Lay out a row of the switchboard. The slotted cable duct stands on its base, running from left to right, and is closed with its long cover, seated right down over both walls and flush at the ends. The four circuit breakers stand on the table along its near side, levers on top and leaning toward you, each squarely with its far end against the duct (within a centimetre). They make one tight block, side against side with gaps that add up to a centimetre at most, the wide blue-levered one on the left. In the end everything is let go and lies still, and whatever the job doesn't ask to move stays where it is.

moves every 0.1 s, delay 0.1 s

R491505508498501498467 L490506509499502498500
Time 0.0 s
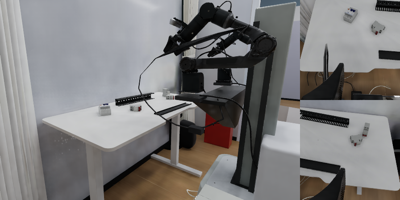C512 R611485586433561541552500585099 L524488462437567538554503584099

R482509515497501495467 L479511519497504496500
R475512521496502493481 L471515526496505495500
R481507516498501496500 L478510520498503497500
R481510517498501496500 L480512521498503497500
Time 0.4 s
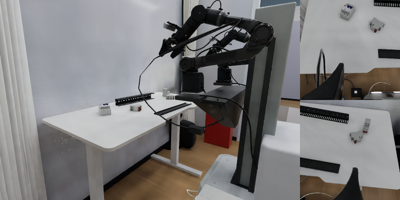C512 R606489590437567540553501585066 L518492467442572538557503582099

R479514519497501495500 L478517523497504496500
R477517521497502494500 L476521526496505495500
R477518523497503494500 L477523529497506496500
R477520524497503494500 L478524530497507496500
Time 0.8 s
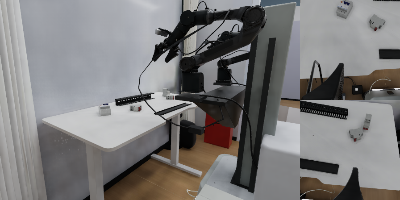C512 R599494595442572537554501584066 L512498474447577537561504579099

R479518521498502495500 L481522527497506497500
R478519521498501496500 L481523527497506498500
R477520522498502496500 L481525528497507499500
R480518520498502496500 L483522525497506499500
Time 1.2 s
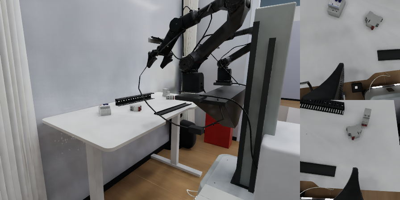C512 R592501602448578535557501582066 L506506483454581537566504575099

R479518521498502497500 L483523526497506500500
R478519522499502497500 L483525528497507501500
R479517522500502498500 L484522527498507501500
R477516524500503500500 L483522528499507502500
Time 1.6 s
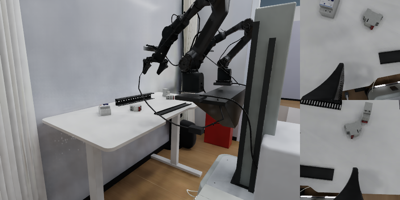C512 R586508608453582533559501581066 L501515490458584535572506570099

R475516526 L482524530499508502500
R475515525501503501500 L482522531500508503500
R474517526502503502500 L482523531502508503500
R473519526502503502500 L482526531503509503500
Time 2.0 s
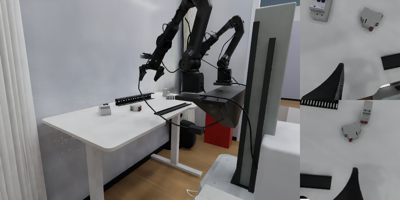C512 R580516614456584533561501579066 L496524498461585536577508563099

R473519526502502502500 L482526530503509503500
R473521526503503503500 L482527529505509503500
R473523527503503504500 L481528528507509503500
R474523526503503505500 L482528526508508503500
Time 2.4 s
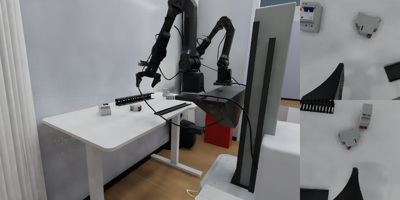C512 R573524622457583534563501578066 L492535506464584541583509555099

R474523526504504506500 L483527525510509503500
R473525526505504507500 L483527525512510503500
R474524526506503507500 L484526523512510503500
R474524526507504508500 L485523523514511504500
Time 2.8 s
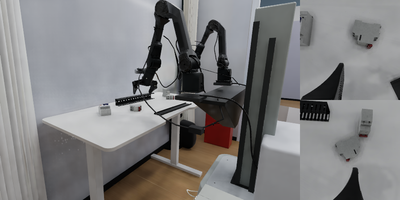C512 R566534629455580539566502575066 L487546513467579552587504548099

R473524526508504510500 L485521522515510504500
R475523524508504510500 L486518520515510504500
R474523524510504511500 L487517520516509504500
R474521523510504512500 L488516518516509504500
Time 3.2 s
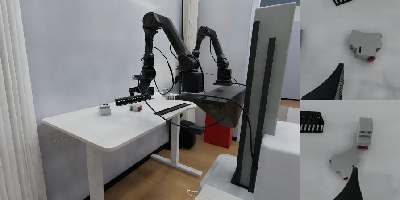C512 R559544636450573546569501572066 L483554519472570566592500540099

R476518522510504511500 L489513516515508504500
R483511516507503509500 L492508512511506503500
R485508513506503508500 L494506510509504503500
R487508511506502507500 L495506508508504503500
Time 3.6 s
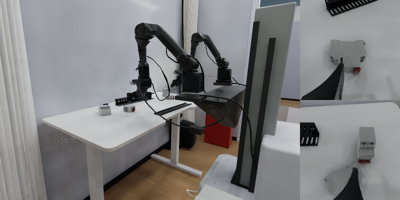C512 R553550642446564554572502570066 L480559523475559577594497533099

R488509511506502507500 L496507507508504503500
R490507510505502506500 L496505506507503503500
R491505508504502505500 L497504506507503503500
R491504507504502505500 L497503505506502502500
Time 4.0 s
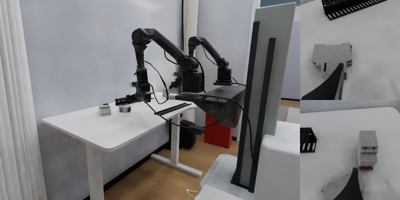C512 R551554644444558558573502568066 L479562525476553581595497530099

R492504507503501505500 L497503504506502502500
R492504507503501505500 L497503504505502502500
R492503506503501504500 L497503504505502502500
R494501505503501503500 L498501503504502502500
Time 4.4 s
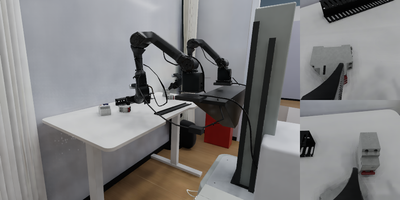C512 R549556646442555561574503568066 L478564526477549584596496528099

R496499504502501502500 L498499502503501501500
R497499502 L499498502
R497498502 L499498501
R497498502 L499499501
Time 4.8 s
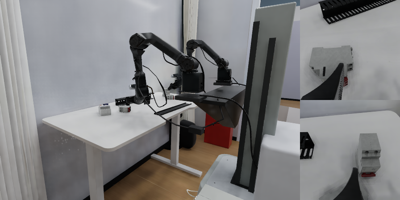C512 R549557646442554562574503567066 L478564526478548585596497527099

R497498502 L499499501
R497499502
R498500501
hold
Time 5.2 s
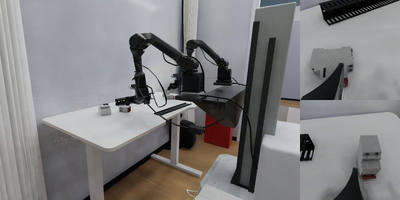C512 R548556647442553562574503567066 L478564526478546586596497527099

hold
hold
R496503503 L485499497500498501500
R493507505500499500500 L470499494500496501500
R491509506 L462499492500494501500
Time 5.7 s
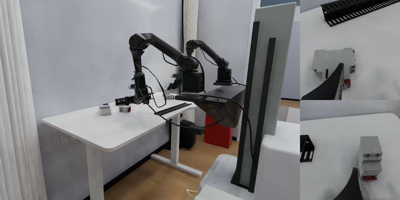C512 R547557648442552562574503567066 L475563526476545586596498527099

R490513507 L460505492499494499500
R490515508 L464509494498495498500
R494513505 L475510496498496498500
R495512505 L485515502498498497500
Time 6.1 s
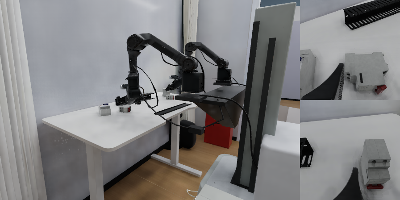C512 R543560650441551563574504567066 L462563525470543585594500533099

R495512505 L492519507498499497500
R495512505 L494520509498499497500
R497511505 L497517510498499498500
R498509504 L499514509
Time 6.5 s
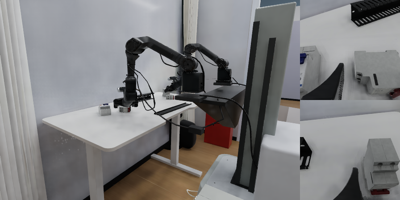C512 R541563652441551562574504567066 L458568527470543585594499534099

R499508504 L498512508
R499507503 L498511506498499498500
R499507503 L497510506498498498500
R499506503 L498510505498498498500
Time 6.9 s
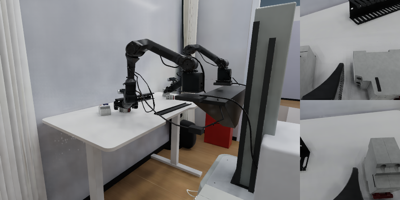C512 R540565653441551563574504567066 L458571529471544585594499533099

R500506503 L498510506498498498500
R501505502 L498508504499498498500
R501504501 L499506502499498498500
R501503500 L499504500499498498500
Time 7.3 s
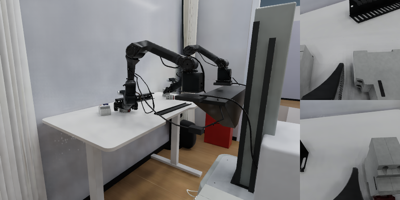C512 R539566654441551563575504566066 L458573530471544585594499533099

R501503500 L499503501
R502503500 L499502501
R502503500 L499502501
R502502500 L499502500
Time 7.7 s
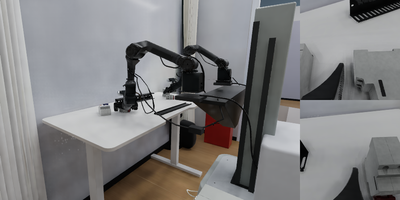C512 R539566654441552562574504567066 L458574530470544585594499534099

hold
hold
hold
hold
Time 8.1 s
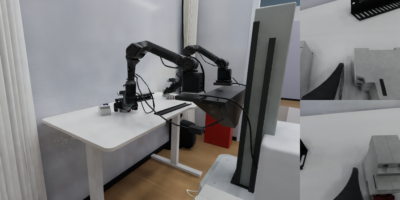C512 R540567654441552562574503567066 L457574530470545584594498535099

hold
R500500500500500501460
R500500500500500501460
R500500500500500501460
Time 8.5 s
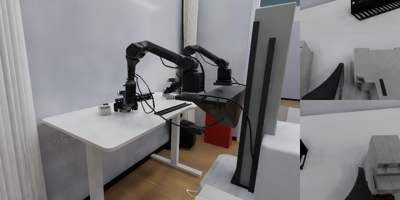C512 R540567654441552562574503567043 L458574530470545584594498535099

R500500500500500501466
R500500500500500501466
R500500499501500500466
hold
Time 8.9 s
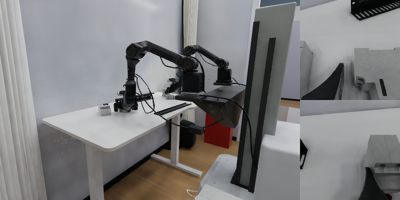C512 R540567654441552562574503568034 L458574530470545584594498535099

hold
hold
hold
R503488500498500499490
R506477500497501498490
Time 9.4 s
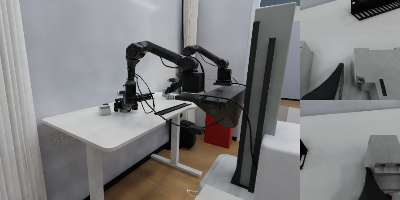C512 R540567654441552562573503568034 L458574530470545584594498535099

R515474497492502494490
R522472499489503492490
R530476496486504490490
R535481492485504488490
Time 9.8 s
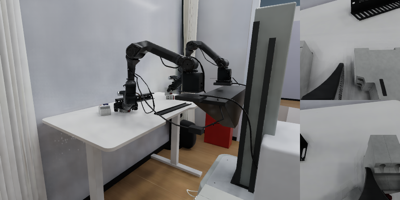C512 R546562651448564556575504566034 L458574530470545584594498535099

R536485485483504488490
R536487481483504488490
R523489487489503492490
R520491484488503493490
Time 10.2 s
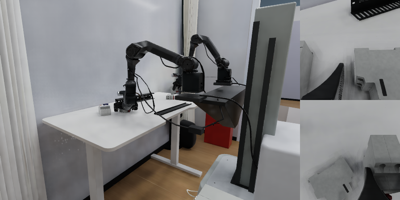C512 R558559646461581544579505561034 L458574530470545584594498535099

R521491479486504492490
R522492472483506491490
R520494467481507491490
R513496464479507492490
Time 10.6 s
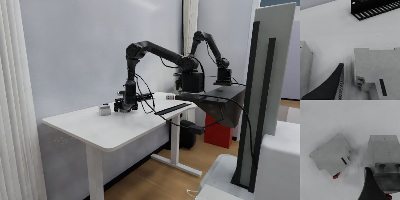C512 R566558638471590532582506557034 L457574530470545584594498535099

R507496461479507492490
R499496460478506493490
R492494462479506494490
R488493465479507495490
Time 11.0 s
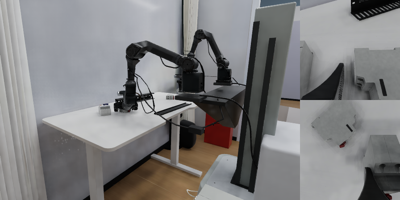C512 R570560625483598510586510549034 L457574530470545584594498535099

R486494465479508494490
R487496465479509492490
R488499465479509491490
R489500467479509490490
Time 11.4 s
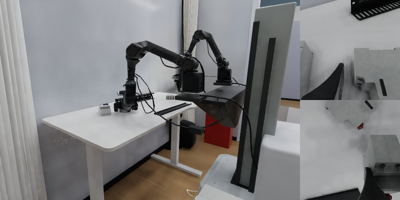C512 R566559615490599490591513539034 L457574530470545584594498535099

R489500469479509489490
R490501471479510488490
R491502472479510488490
R491504474479510488490
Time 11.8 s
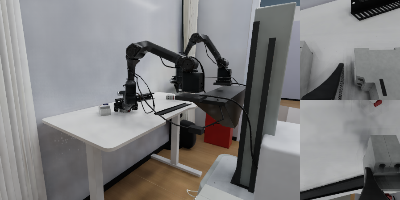C512 R562562606499595470596509527034 L457574530470545584594498535099

R491505475479510488490
R492506477481509489490
R494505480484507490490
R496503484487505492490
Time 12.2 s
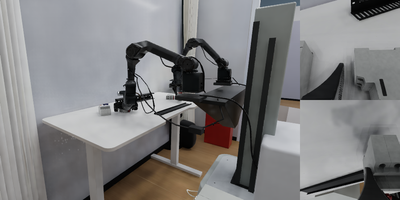C512 R560566599506588452599502515034 L457574530470545584594498535099

R497502488491503495490
R498501491493502497490
R499501493495501498490
R499501494495500498490
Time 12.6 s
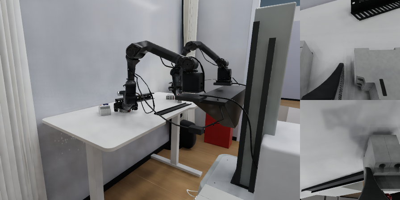C512 R559570597508584446599498511034 L457574530470545584594498535099

R499502494496500498490
R499503495496500499490
R500503495497501499490
R501502495
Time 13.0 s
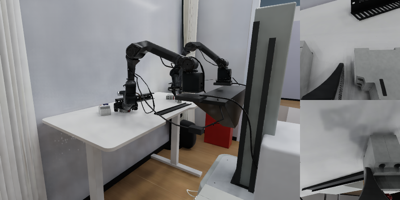C512 R559570596508583444599498511034 L457574530470545584594498535099

R501502496
R501502496
R501502496
R501502497
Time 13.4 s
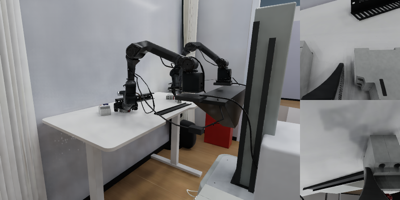C512 R559570596508582444599498510034 L457574530470545584594498535099

R501501498
R501501498
R501501498
R501501498500499499532
R501501498500499499532
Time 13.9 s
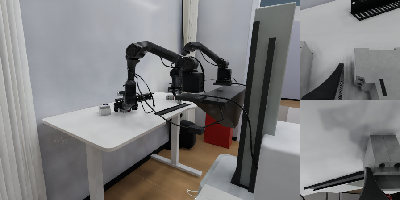C512 R559570596508582443599497510036 L457574530470545584594498535099

R501501499499499499527
R499497502500500501508
R498496503
R499496501
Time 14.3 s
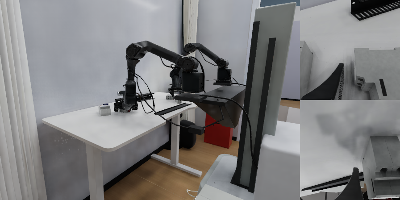C512 R559572595509581443599496511065 L457574530470545584594498535099

R499496501
R499497500508500501500
R500498499515500502500
R501500499520501503500
R502502500522500503500
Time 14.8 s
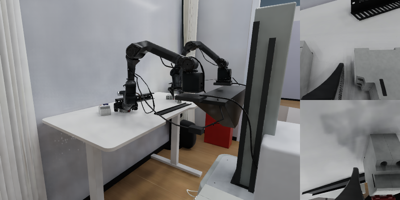C512 R559570595507587450599497510065 L457574530470545584594498535099

R502503501523500503500
R502502502524500503500
R502501502524501503500
R502501502523501504500
